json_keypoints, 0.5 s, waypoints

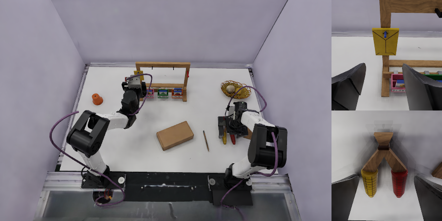R 246 -342 18, 17 -1 -98, 0 -100 1, 90. L 467 166 178, 100 1 -2, 1 -100 0, 64. Camera -149 10 974, 50 0 -87, 1 -100 1
{"right": {"points": [224.9, -340.7, 136.0, 245.8, -286.6, 17.5, 245.6, -396.5, 18.2]}, "left": {"points": [347.2, 164.6, 180.7, 467.5, 123.9, 178.1, 466.8, 207.5, 177.9]}}

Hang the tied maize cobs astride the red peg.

{"right": {"points": [223.9, -339.4, 137.3, 244.6, -302.9, 18.9, 244.6, -377.3, 19.4]}, "left": {"points": [336.9, 171.2, 179.3, 457.8, 132.2, 171.6, 455.3, 217.0, 169.9]}}
